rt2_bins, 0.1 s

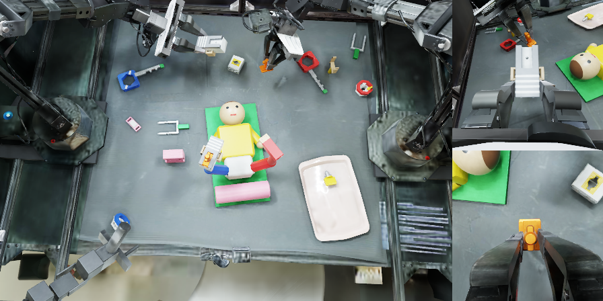R 189 -74 107, -33 39 -86, 93 29 -23, 12. L 217 103 144, -7 -84 -54, -97 18 -15, 31. Camera -292 25 909, 28 0 -96, 5 -100 1

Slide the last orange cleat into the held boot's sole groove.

0 129 130 135 122 135 118 255 124 125 129 130 141 124 255
